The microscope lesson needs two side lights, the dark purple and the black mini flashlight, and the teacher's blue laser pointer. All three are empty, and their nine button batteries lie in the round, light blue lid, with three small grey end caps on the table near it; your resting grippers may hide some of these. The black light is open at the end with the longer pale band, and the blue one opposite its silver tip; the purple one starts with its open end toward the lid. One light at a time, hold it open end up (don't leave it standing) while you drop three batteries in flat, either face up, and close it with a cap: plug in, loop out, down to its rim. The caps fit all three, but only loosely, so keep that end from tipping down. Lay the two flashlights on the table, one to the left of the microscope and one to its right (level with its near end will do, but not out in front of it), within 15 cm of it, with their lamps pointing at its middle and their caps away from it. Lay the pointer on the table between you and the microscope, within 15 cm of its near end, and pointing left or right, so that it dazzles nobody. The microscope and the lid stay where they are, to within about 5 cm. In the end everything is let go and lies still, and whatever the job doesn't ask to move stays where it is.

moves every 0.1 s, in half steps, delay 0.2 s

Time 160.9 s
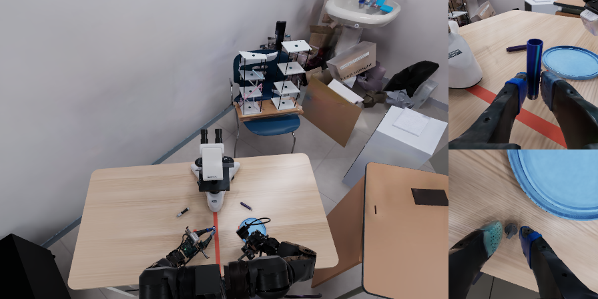C556 R525822325500600500579500561019e564741298 L483803345580500560560500420012e436755289

hold
R500502500
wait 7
R500502500
R502504498
R502502500500500500480
R502500500500500498480
R500500500500500498489
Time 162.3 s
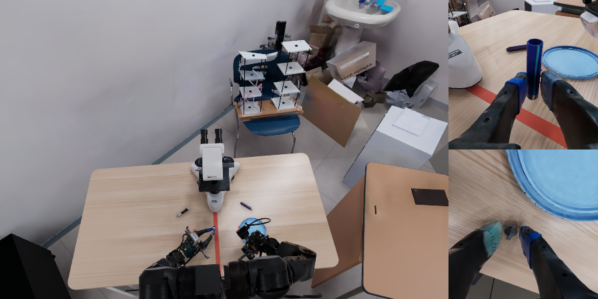C556 R525822324500600500579501561015e564741297 L483803345580500560560500420012e436755289

R500500500500500500489
R502500500500500500489
R504500502
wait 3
R496454504509500505490
R491408507517500512490
R461400528522498518490
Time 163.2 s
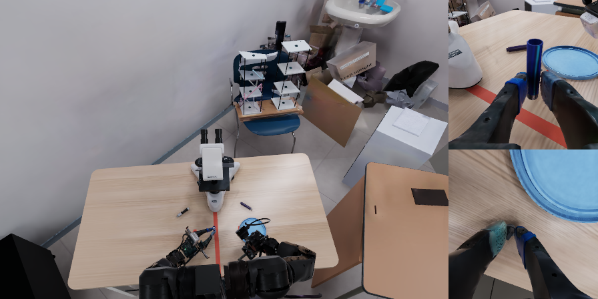C556 R525821324499600500579501561011e564740298 L483803345580500560560500420012e436755289

R433416546520498518490
R416428557520498518490
R411430568524500519490
R411432568522500518490
R413434568522500518490
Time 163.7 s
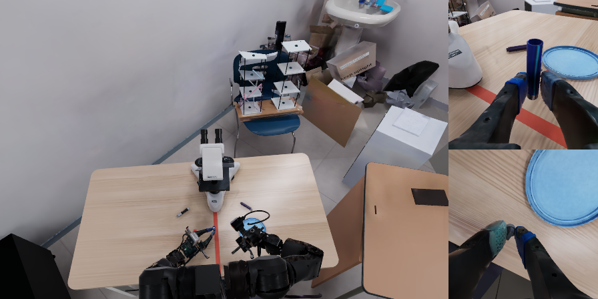C556 R514802333487598516579500561011e567737299 L483803345580500560560500420012e436755289

R417448553518498514490e452530525
R429464536513500511490e452530517
R438478523507500509490
R458486517505500506490
R465494510
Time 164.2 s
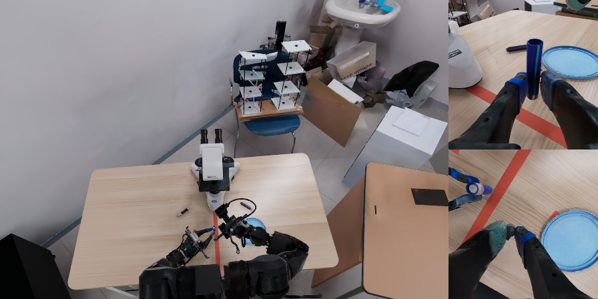C556 R494790344476592529578501562011e558742305 L483803345580500560560500420012e436755289

R470504501
R473508495
R480506498
R484504498e477514494
R486502500e479514492
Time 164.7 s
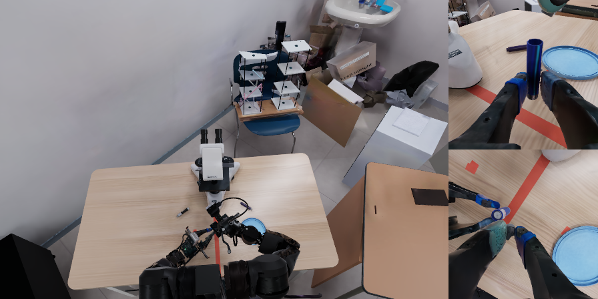C556 R487790346474591531578501562011e551745307 L483803345580500560560500420012e436755289

R486506498
R490510499
R490512499
R492508499
R494504499
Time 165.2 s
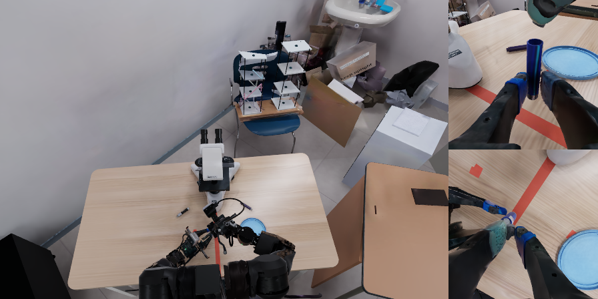C556 R484791346475592531579501561011e548747307 L483803345580500560560500420012e436755289

hold
hold
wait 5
R498504500
R496508500
R498510500
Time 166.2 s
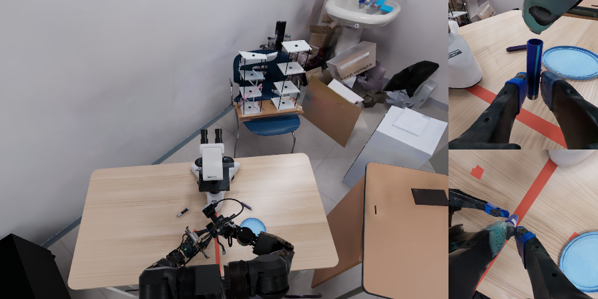C556 R483792346474591532579501561011e547748307 L483803345580500560560500420012e436755289

R500512500
R502510498
R504506496e495508487
R505506493e496510484
R505504491
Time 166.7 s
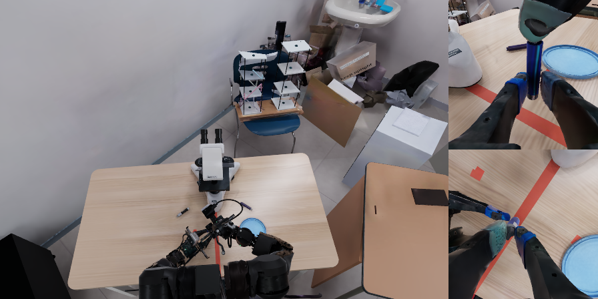C556 R482794346474591532578501562011e546748306 L483803345580501560560500420012e436755289

R507502493
R510502495
R507502493496502496490
R505504491491502493490
R506502495480502486490
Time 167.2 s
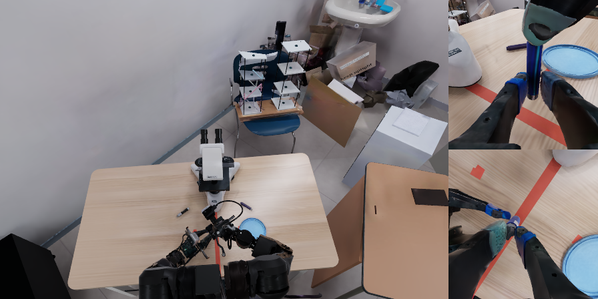C556 R482794345474591533578501562011e545749304 L483803345580501560560500420012e436755288

R506504497472502479490 L498498504
R504504500469502475490 L498498504
R502504502471500475490 L498500504
R502502502471500477490
R500502504471500477490
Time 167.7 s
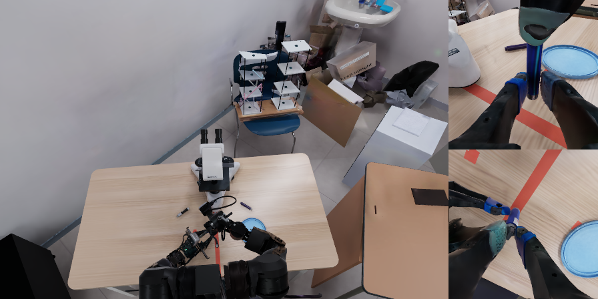C556 R482795345487598517579500561011e539747311 L484803345580501560560500420012e436755288

R502500504482502486490e476474535
R504500502493500495490
hold
hold
hold
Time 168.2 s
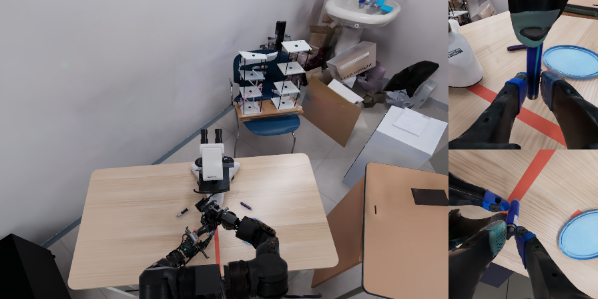C556 R482795346498600502579500562011e532743318 L483803345580501561561500420012e436755289

hold
hold
hold
R500500498498502498514
R500500500498500500511
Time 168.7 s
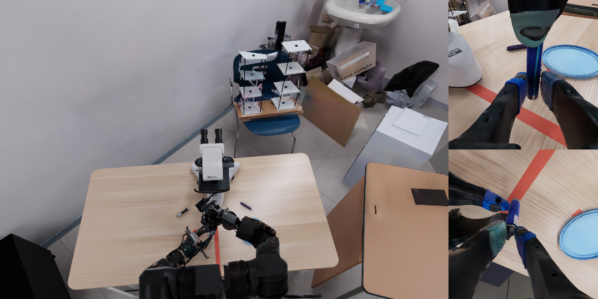C556 R482795345498600502579500562011e532743318 L483803345580501560560500420012e436755289

R502500502500500500508
L498504496
L498504496
L498502496
R498472502500500498500
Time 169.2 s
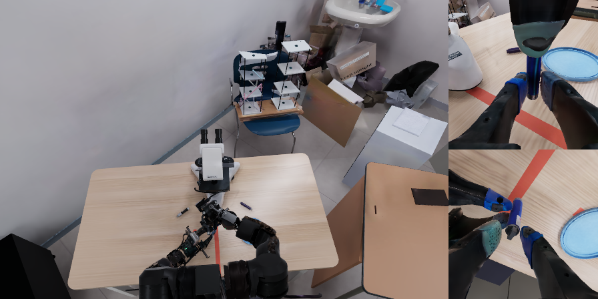C556 R482795345498600501579501561021e532742319 L484803346580499560560500420012e436755289

R498444502498500496500 L498502498
R497452506 L498504498
R501480512
R506500501
R504502500
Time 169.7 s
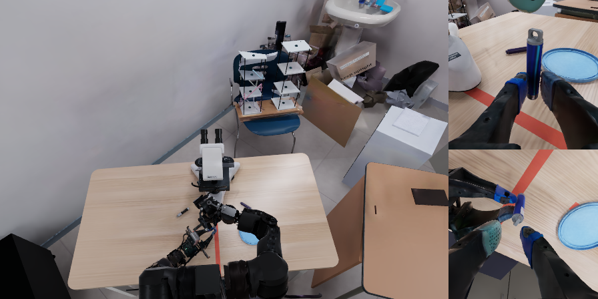C556 R481788346499600500578501562021e533736325 L484802345580500560560500420012e436755289

hold
hold
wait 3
R530504497505500506538 L500502502498502504490
R560506496511500509538 L498502502495504511490
R578510494513502511525 L498500502493506513490
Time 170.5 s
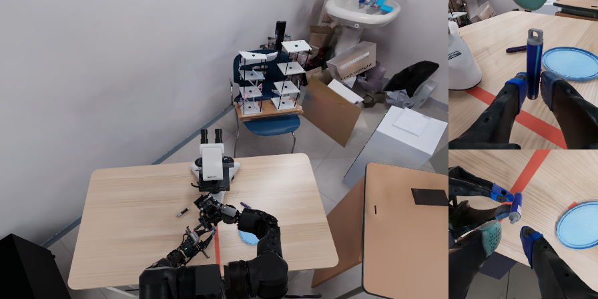C556 R483788346499600501578500562027e535736324 L484803345580501560560500420012e435755288

R546502495511500509507 L498498502495504509490
R546502493511498509500 L500498504495504509490
R554502494513498513500 L500502504490506515490
R576508492513500511500 L499504506488508519490
R552504494509500509500 L501496506493508513490
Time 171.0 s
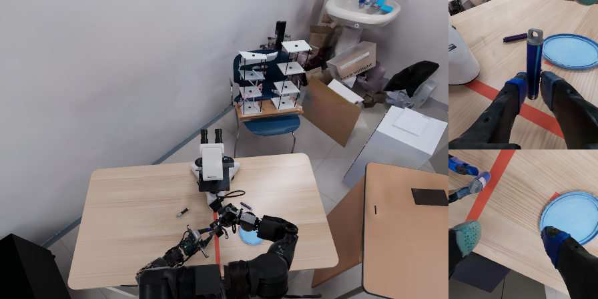C556 R497790345492599510579500561059e552736317 L484805346582513556557502418012e430753287

R546504493507498509500 L503496506493508513490
R554504496511498513500 L499500508492508517490
R576506492513502511500 L499498508490508519490
R551504492509500507500 L501496506493506513490
R542502493509498507500 L503496506490510517490
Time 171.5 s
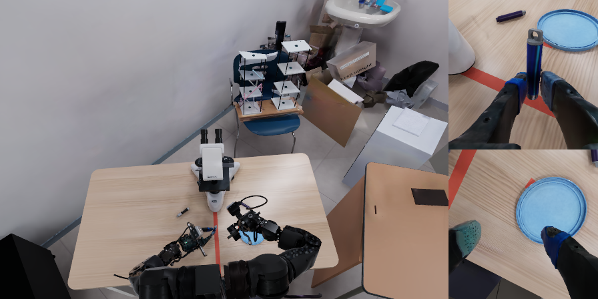C556 R513792344484597520579500561059e568732306 L483807346581531550551502414012e425751287

R542502497511498511500 L499506508483514526490
R540504496506502503500 L497500512485516530490
R514502497 L499502512485516532490
R492498501 L501504508486516534490
R492496503 L501506510488516534490
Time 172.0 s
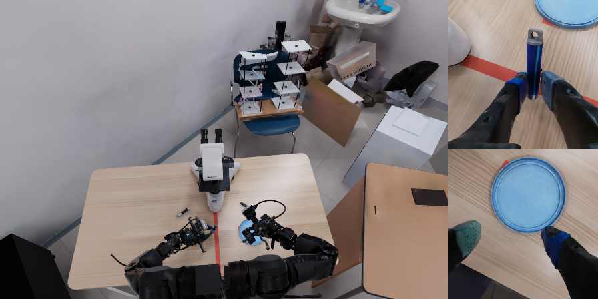C556 R525793342481595526579499561059e576724297 L482809347576554537543501410012e422748291

R492498503 L503508510492516533490
R494498503 L507508511494516535490
R494498501 L507510509494518535490
L505512511496518535490
L501516512496516537490
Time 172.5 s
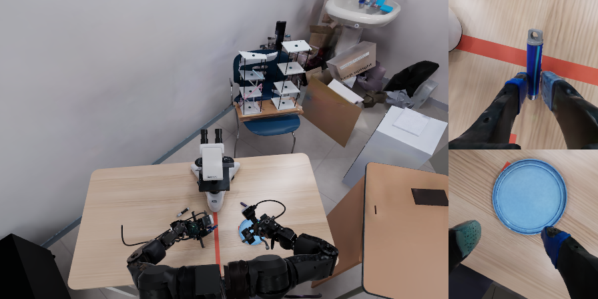C556 R524793342480594526579500561059e576725297 L480813349557579522532503405012e424746298

L497518510494516539490
L499516510494516537490
L499516510496514537490
L501516508496508541490
L502514504494504541490
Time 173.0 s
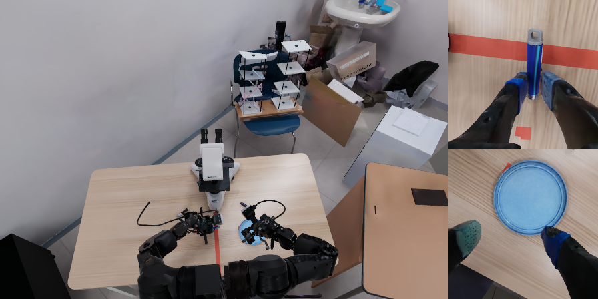C556 R524793342480594527579500561059e576725297 L479818351532594511518506402012e433745306

L509504505496502523490
L505504508498502522490
L499508506497500532490
L504506504499500524490
L510504503499500510490
